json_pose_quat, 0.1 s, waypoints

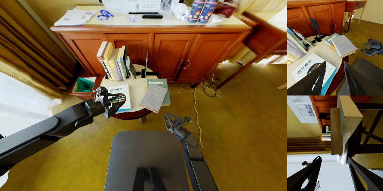R 352 -118 68, 81 59 -5, -4 -3 -100, 69. L 401 144 203, 60 -67 -44, -75 -67 0, 48. Base. Camera 218 28 565, 49 -1 -87, 0 -100 1
{"right": {"position": [0.352, -0.118, 0.068], "rotation": [0.613, -0.647, 0.329, -0.313], "gripper": 0.069}, "left": {"position": [0.401, 0.144, 0.203], "rotation": [0.216, 0.774, -0.346, 0.483], "gripper": 0.048}, "base": [0.000, 0.000, 0.000]}

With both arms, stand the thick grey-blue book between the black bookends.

{"right": {"position": [0.360, -0.108, 0.062], "rotation": [0.605, -0.661, 0.327, -0.300], "gripper": 0.072}, "left": {"rotation": [0.216, 0.774, -0.348, 0.482], "gripper": 0.050}}
